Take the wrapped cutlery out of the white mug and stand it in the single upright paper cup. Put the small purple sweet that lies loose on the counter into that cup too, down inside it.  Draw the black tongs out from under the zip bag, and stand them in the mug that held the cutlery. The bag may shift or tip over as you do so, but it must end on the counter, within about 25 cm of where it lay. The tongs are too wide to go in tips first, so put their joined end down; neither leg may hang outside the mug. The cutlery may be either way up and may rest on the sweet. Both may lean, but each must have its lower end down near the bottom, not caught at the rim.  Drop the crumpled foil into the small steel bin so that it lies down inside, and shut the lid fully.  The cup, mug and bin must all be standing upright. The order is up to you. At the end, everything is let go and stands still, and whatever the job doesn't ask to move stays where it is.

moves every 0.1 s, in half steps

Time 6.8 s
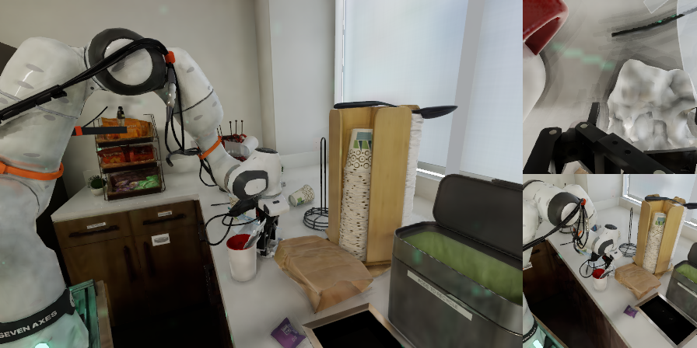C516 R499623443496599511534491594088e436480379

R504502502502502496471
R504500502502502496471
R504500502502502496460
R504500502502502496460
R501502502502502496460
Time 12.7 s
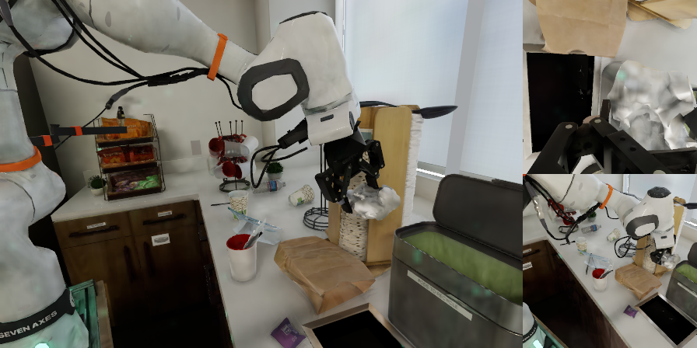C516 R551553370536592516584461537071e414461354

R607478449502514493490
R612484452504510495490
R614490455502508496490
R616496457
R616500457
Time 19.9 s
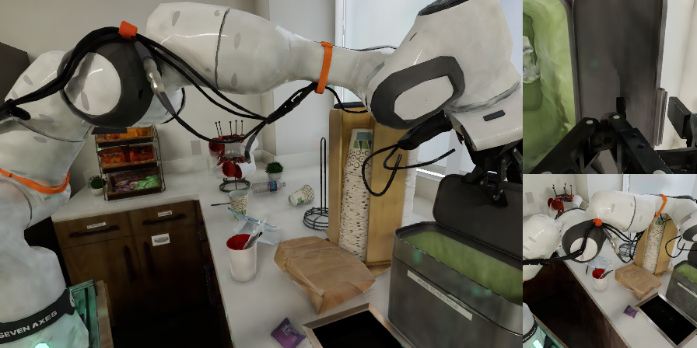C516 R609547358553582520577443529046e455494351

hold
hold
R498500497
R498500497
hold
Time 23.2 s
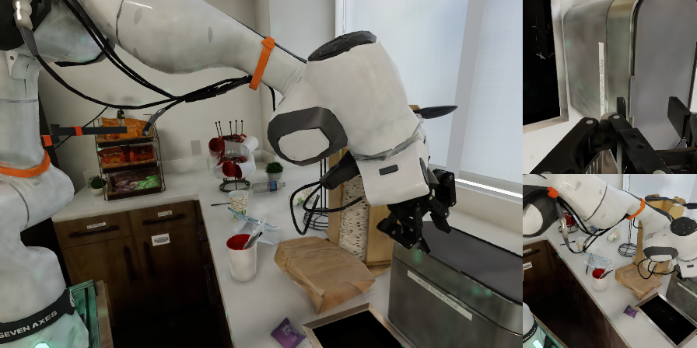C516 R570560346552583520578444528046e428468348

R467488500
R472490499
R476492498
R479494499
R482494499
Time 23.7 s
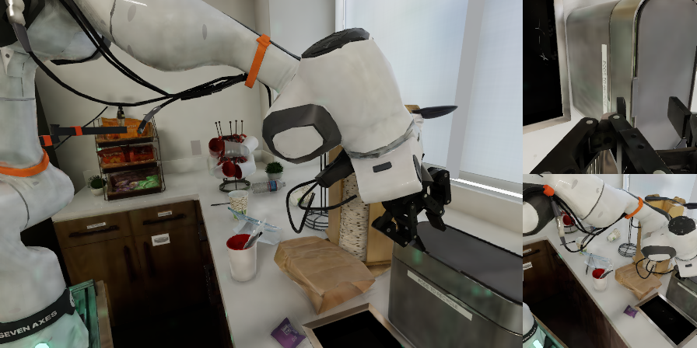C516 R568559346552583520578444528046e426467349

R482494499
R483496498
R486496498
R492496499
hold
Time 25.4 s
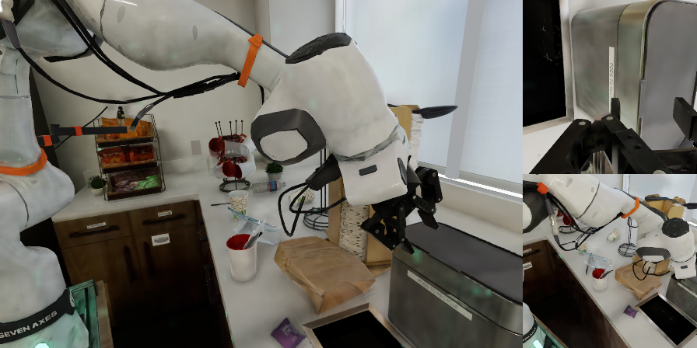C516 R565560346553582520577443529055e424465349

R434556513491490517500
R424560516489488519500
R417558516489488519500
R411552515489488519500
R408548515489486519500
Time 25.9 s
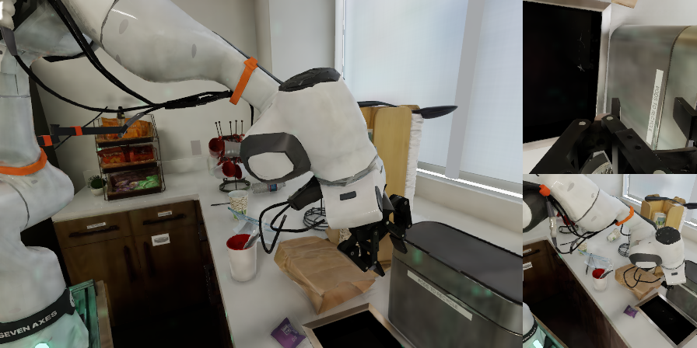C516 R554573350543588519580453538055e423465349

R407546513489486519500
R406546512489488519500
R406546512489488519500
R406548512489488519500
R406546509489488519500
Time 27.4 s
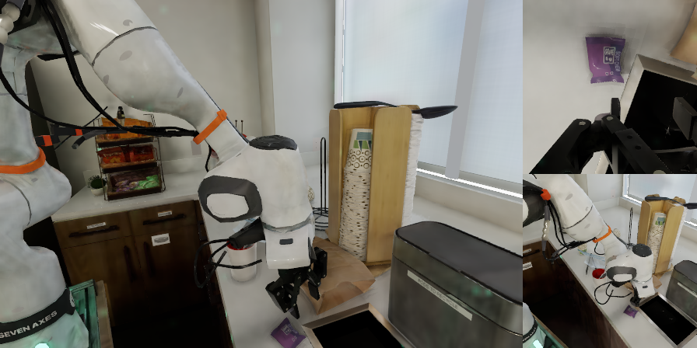C516 R517603357514598512578482560055e420464352

R462512496493500508500
R469508496492500506500
R474506495494500505500
R474506495494500505500
R475506494494500505500
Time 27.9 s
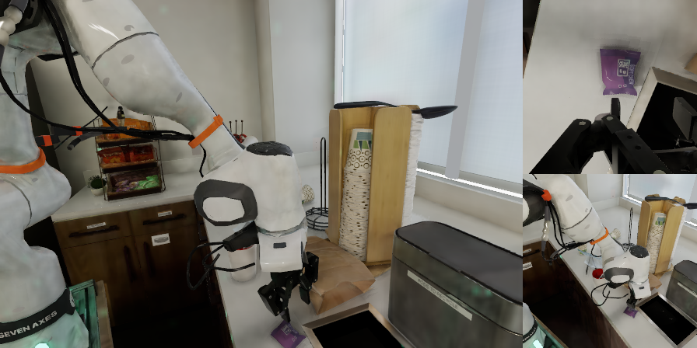C516 R513606358511599510577485562055e420464352

R475508494494500505500
R478506494494502505500
R484502492495502504500
R488500491
R491498492
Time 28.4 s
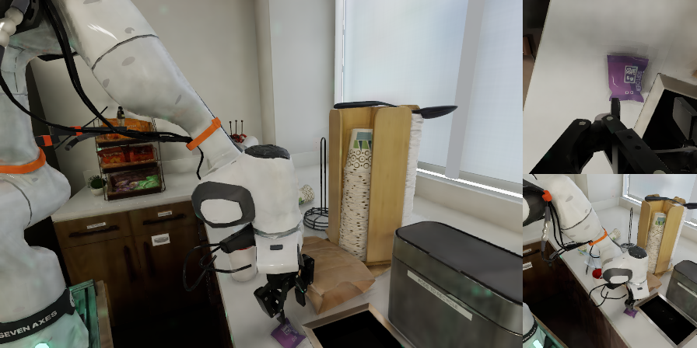C516 R511607359509599510577487562055e420464353

R493498490
R493498490
R492496493
R495496496
R494496499
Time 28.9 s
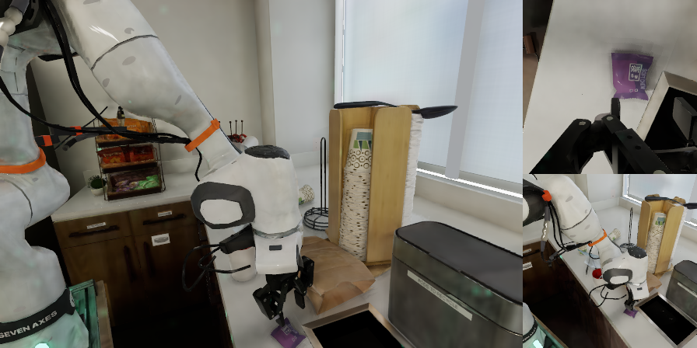C516 R511607357509599508578488562055e420464353

R496494501
R496494501
R497494500
R497496500
hold
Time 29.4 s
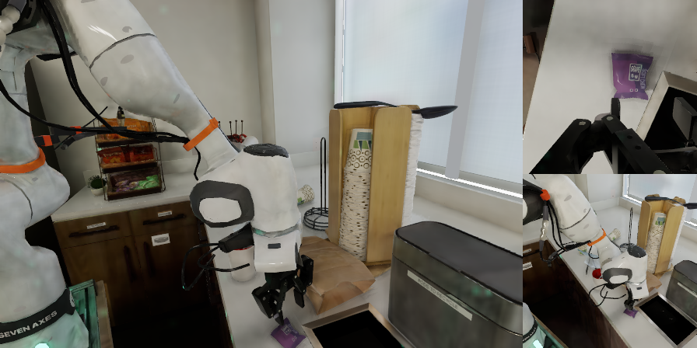C516 R510607357509599508578488562055e419463353

hold
hold
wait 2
R500524500
R502546499
R503564500
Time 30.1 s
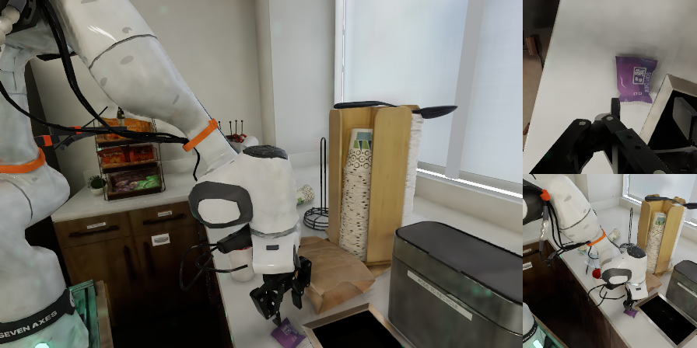C516 R509607357508599508578489562055e419463353

R508574501
R514564502
R515560503
R518552507
R520544507501498494500
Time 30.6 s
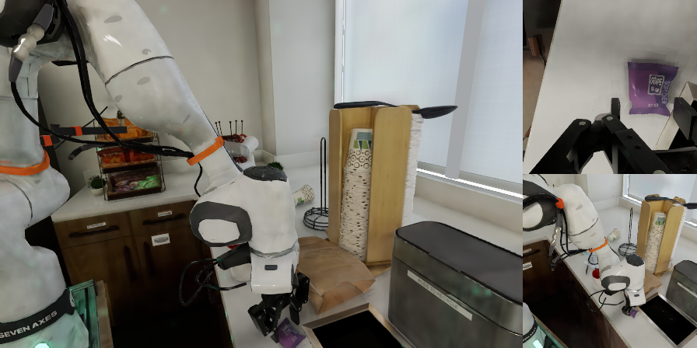C516 R507617356507600506578491561055e426467353

R522540509504498495500
R522538509504498495500
R522532509504498495500
R523530507
R522528506
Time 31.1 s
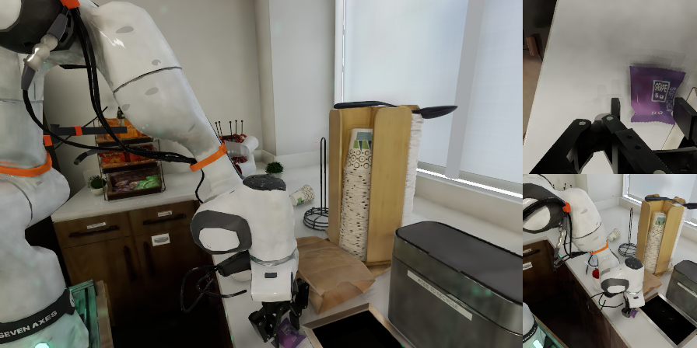C516 R507620357507600506578490562055e429468353

R522526506
R519526505
R519524505
R519520505
R521518504
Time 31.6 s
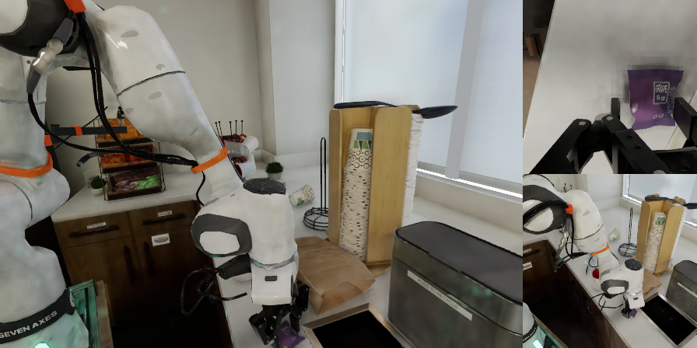C516 R507622357507600506578490562055e430469353

R521516504
R521516504
R521516504
R517516502503498498493
R511512501502498499493
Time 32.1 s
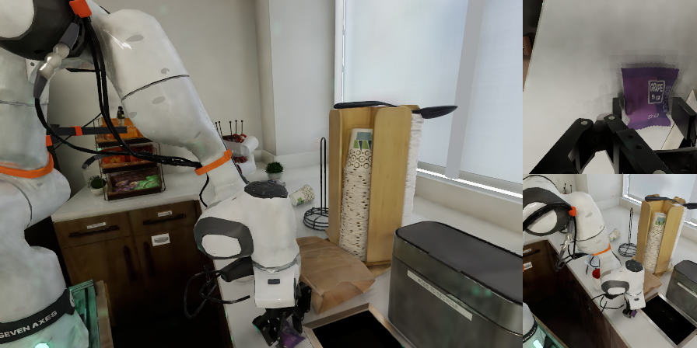C516 R509624357509599508578488562050e432470353

R507506500500500500488
R503502500500500500493
R498500501500500500484
R496500501500500500488
R496500501500500500460
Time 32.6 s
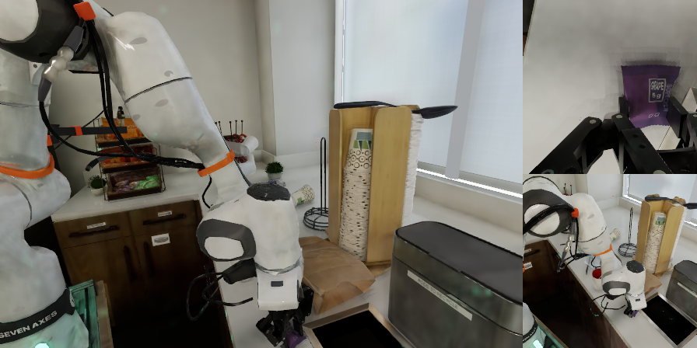C516 R511624357509599508577488562041e433471353

R496500501500500500460
R496500501500500500460
R496500501
R496500501
R496500501
R496500501
R496502501
R496500501
R496500501
R496502501
R496502501
R496502501
R496502501
R496502501
R496478501
R496454501
R491426504
R486400508498498501490
R475384517496498498490
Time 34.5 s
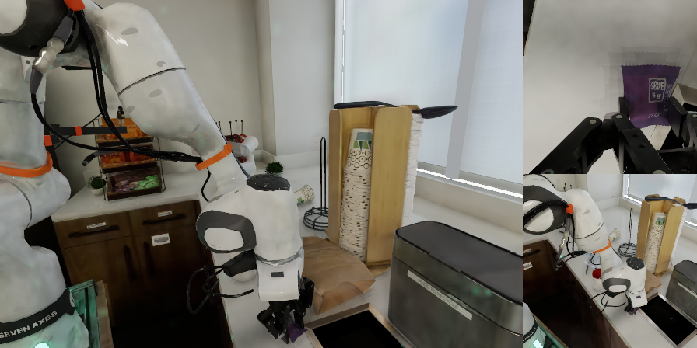C516 R511618359510599509577487563041e429468353

R463380521495498496490
R446390531492498496490
R432400537491496494490
R424414543490496493490
R420424546490496493490
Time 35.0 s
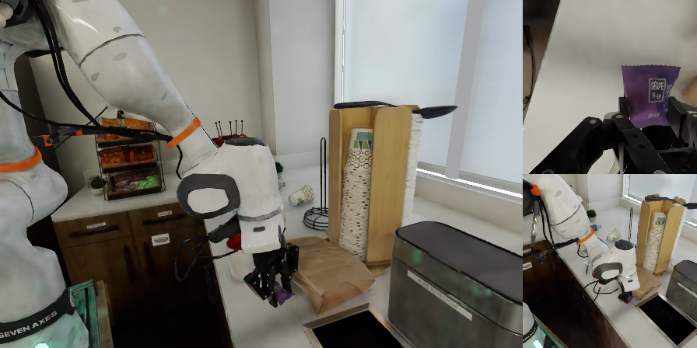C516 R505603367514599505573486567041e412460355

R418430548491496492490
R420432551490494490490
R423432551490494487490
R425432550490494487490
R425434550489496486490
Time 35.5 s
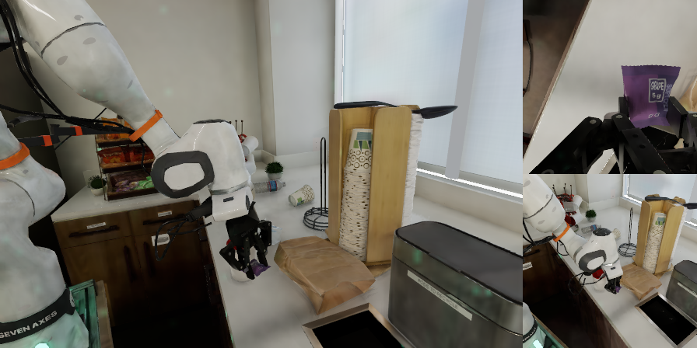C516 R493594378520598502568485572041e395457355

R426434549489496486490
R428436550487496487490
R430438551487496487490
R437440553486494485490
R441442555487494483490
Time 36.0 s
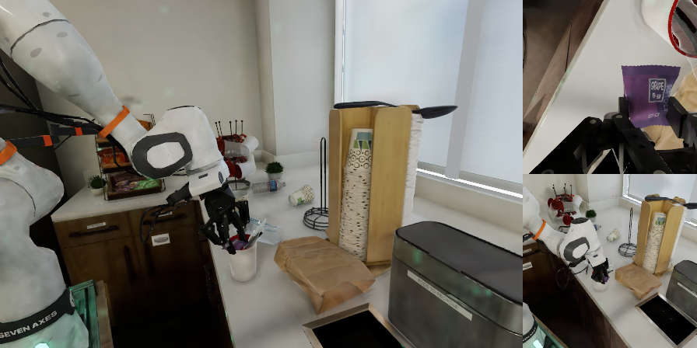C516 R481586392527596499561483577041e378456355

R447448559487494483490
R451450560487496483490
R457454563485496484490
R463456566487496483490
R471460570487496483490
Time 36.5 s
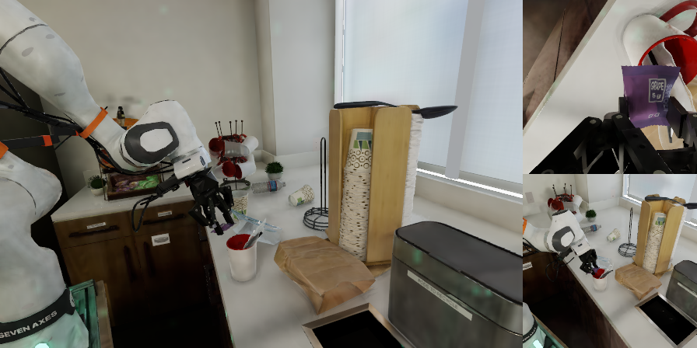C516 R472581406535593496554483582041e367458356

R477462575485494481490
R486464581485494481490
R492468584487496483490
R502472584487496483490
R508478587487496483490
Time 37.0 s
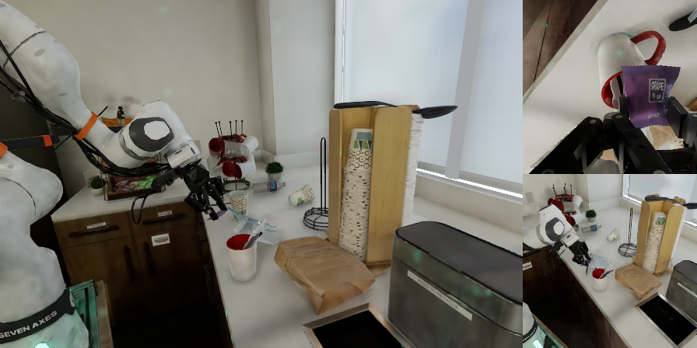C516 R466578423545589493546484587041e364460361

R514484590488496484490
R517490595489498486490
R520492598489498486490
R522492601492496486490
R523492603492496486490
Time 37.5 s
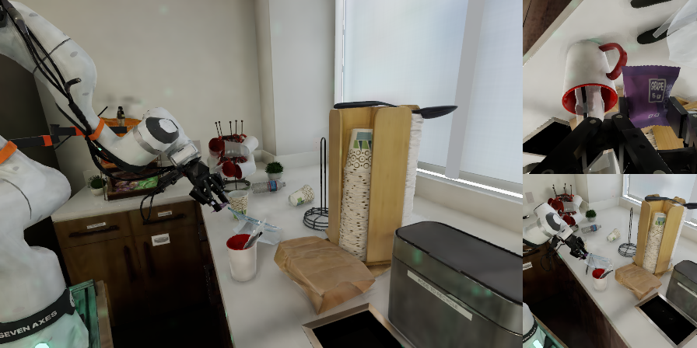C516 R466579439554584490538487591041e372459369

R523490603492496486490e635492522
R525490605493498485490e710496491
R522488601496498488490
R526490586502500493490
R528496589505502496490e731542482
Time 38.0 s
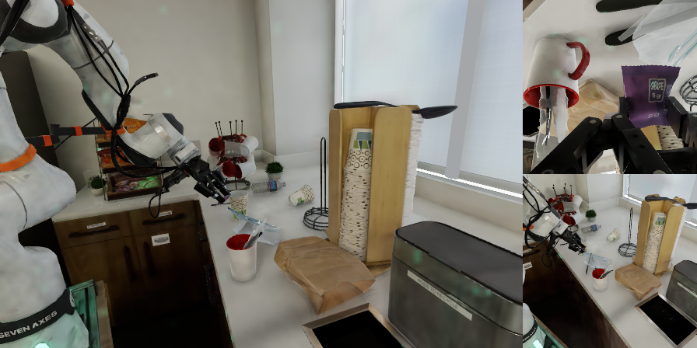C516 R465579454562577487531491595041e394459371

R528502592501500494490e698558509
R521504603498498491490
R520510608497498490490
R523510609495498486490
R527508608495498484490
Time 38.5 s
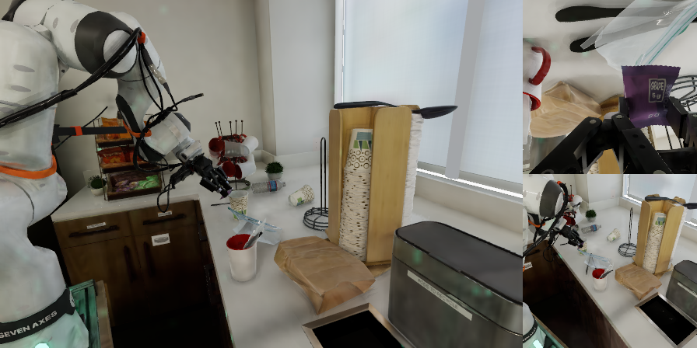C516 R466580472565575489525493596041e422469376

R530506605494496482490
R533504606494496479490
R533502606494496479490
R533502606491496479490
R534500607491496479490e500570598
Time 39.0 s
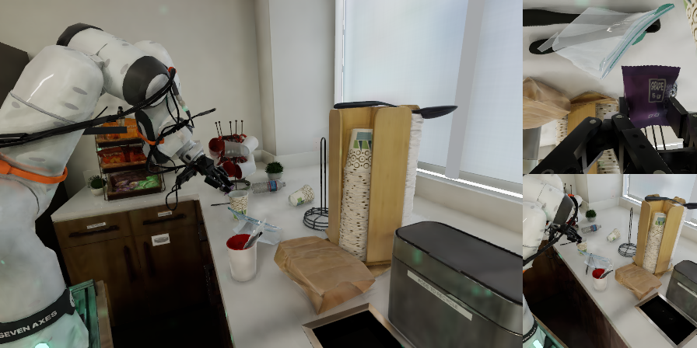C516 R466582490571570490519495598041e429480390

R535498604489496479490e490570596
R535494579493498480490
R533490573493498480490
R534486564494498482490
R536484560494498482490
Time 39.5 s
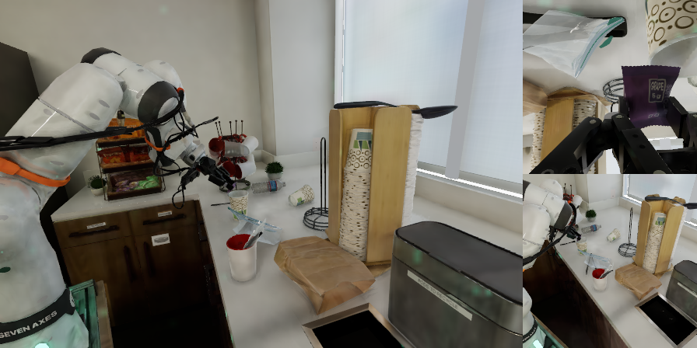C516 R466584503575566490514498599041e428489402

R535484552497498482490
R532484546497500482490
R530484540497500482490
R530482535497500482490
R529480531498500484490
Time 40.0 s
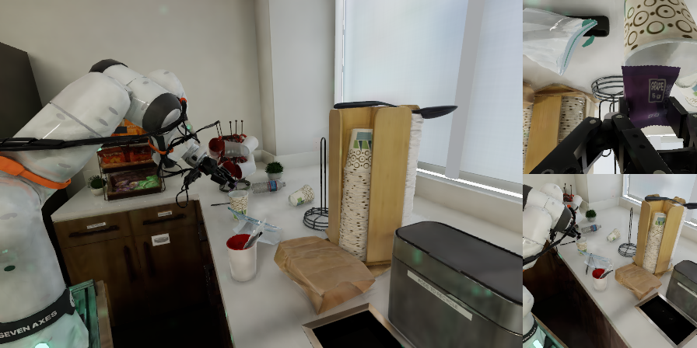C516 R467585510576564491512500599041e427494407

R529478528498502484490
R529478528498502484490
R529476528497502482490
R527478522498502484490
R527478515498502484490
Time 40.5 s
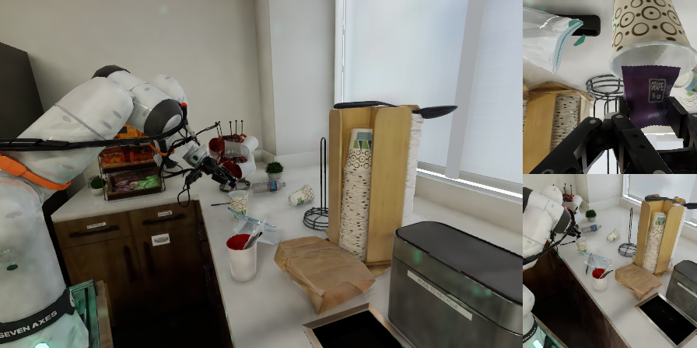C516 R467586513577563491511501599041e426497409

R527476509499502486490
R529476508499502486490
R528474507501502484490
R528474507501502484490
R521480504500502487490
